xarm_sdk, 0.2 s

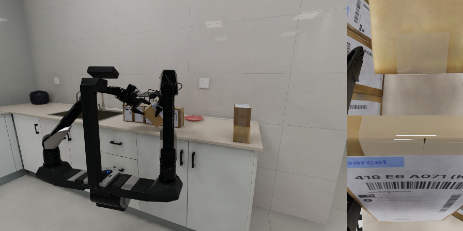R 337 -196 139, 42 47 -77, 90 -19 38, 82. L 353 -104 153, 1 -91 -42, -89 18 -41, 105. Camera -737 -523 371, 95 20 -22, 21 -98 0
right.set_servo_cartesian([337.2, -196.2, 138.9, 153.6, -30.3, 92.5])
right.set_gripper_position(659)
left.set_servo_cartesian([352.7, -103.7, 152.9, -135.1, -54.0, -140.3])
left.set_gripper_position(844)

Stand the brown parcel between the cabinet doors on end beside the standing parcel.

right.set_servo_cartesian([337.2, -196.2, 138.9, 153.5, -30.4, 92.4])
right.set_gripper_position(494)
left.set_servo_cartesian([354.1, -72.9, 168.5, -135.5, -54.1, -139.6])
left.set_gripper_position(849)
